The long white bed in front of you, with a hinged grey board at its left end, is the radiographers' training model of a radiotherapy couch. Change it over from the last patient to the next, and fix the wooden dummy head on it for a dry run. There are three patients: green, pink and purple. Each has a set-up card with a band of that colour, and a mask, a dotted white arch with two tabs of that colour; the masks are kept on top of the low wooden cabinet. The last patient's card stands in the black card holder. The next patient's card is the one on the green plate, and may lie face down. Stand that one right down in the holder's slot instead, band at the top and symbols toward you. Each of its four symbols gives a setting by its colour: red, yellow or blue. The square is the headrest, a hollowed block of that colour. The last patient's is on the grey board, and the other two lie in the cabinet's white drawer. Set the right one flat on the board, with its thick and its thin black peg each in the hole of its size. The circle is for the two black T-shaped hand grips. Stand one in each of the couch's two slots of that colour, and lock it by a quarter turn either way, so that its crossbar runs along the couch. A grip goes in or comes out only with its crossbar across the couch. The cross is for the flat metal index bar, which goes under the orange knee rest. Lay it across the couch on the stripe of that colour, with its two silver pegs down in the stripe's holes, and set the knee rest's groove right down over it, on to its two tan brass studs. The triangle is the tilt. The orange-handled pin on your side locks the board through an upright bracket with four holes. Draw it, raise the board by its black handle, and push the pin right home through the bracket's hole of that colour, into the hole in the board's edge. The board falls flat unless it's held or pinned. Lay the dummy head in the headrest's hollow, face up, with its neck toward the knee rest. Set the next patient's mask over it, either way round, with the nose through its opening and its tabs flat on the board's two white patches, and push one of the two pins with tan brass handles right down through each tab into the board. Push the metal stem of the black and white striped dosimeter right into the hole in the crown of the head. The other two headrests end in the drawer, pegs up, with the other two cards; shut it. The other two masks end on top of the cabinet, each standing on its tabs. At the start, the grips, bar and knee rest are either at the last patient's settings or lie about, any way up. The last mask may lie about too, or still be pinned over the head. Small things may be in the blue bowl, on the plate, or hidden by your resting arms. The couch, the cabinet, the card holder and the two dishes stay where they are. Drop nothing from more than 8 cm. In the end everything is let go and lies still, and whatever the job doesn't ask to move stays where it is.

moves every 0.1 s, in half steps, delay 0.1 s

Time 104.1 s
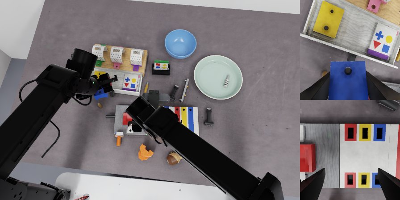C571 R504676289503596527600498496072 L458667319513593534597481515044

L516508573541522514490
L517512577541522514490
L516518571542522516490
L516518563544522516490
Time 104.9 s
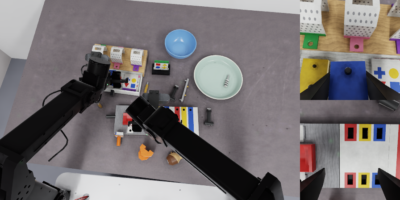C571 R504676289503596527600498496072 L462678335511576564599497487044

L508502521520508504490
L506502518512502501490
L505506512508502499490
L505506510506502499490
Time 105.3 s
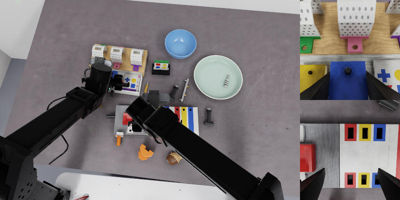C571 R504676289503596527600498496072 L462680336511572568599500484044

L505504508506500499490
L505504508506500499490
L505506508506500499490
L505502510506500499490
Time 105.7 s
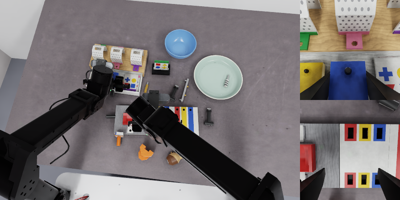C571 R504676289503596527600498496072 L463683336511572568599500484044

L503494510506500497490
L503490510506500497490
L503490510506500497490
L503490508506500497490
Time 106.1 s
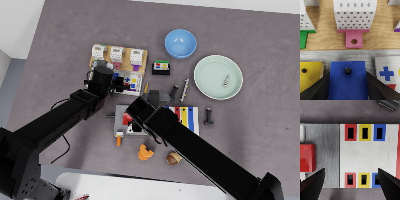C571 R504676289503596527600498496072 L463684336511572568599500484044

L503490508506500497490
L501492506
L500494504
L500496502
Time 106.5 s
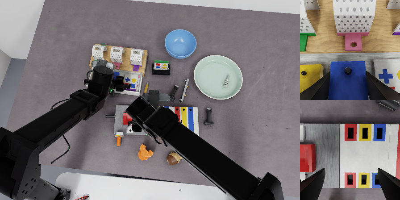C571 R504676289503596527600498496072 L463683337512571570599500484044

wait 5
L500500502
L502502504
L503502506
L503502508
L503510506
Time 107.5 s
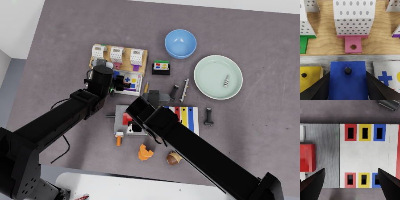C571 R504676289503596527600498496072 L463683338512570570599499484044

L502514502
L500518502
L500520500
L500520500
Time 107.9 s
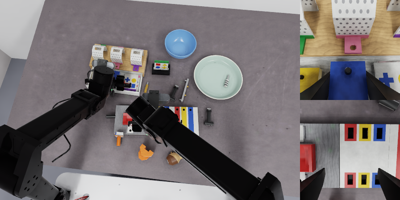C571 R504676289503596527600498496072 L464684338512570570599499484044

L500520500
L500514500
L500508500
L500504500
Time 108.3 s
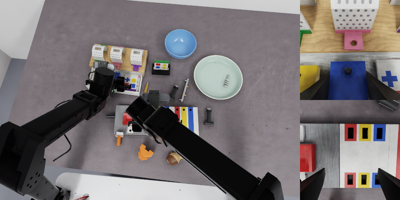C571 R504676289503596527600498496072 L464687338512570570599499484044

L500506500
L500504500
L500506500
L500504500
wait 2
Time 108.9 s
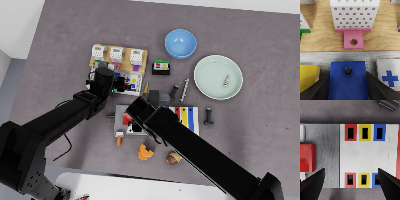C571 R504676289503596527600498496072 L464687338512570570599499484044

hold
L500500500500500502514
L500500500500500502514
L500500500500500502511
hold
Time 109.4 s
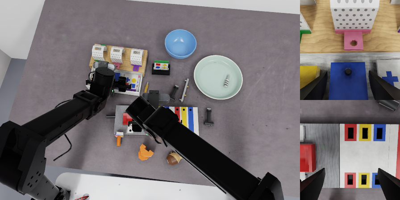C571 R504676289503596527600498496072 L464687339512570570599500484055

hold
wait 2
L499482490
L499464484
L498450482
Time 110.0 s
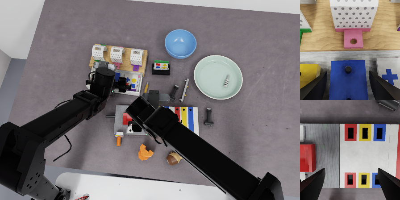C571 R504676289503596527600498496072 L463685338511571570599501484056

L496452480
L496464456488500499479
L496474436476500500479
L498484436474500500488
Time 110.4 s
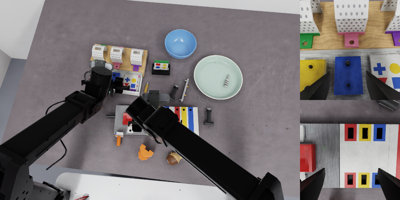C571 R504676289503596527600498496072 L463677332511573567599501483041

L496506434472498502500
L494526428468498505500
L495526440474498502500
L497528470486500499500
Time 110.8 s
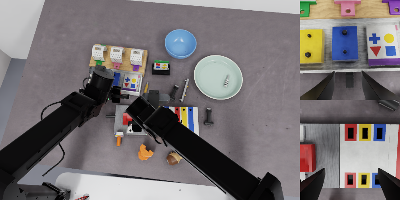C571 R504676289503596527600498496072 L462678320508584553599501483035

L502530496
L503534508
L501536510
L505520532
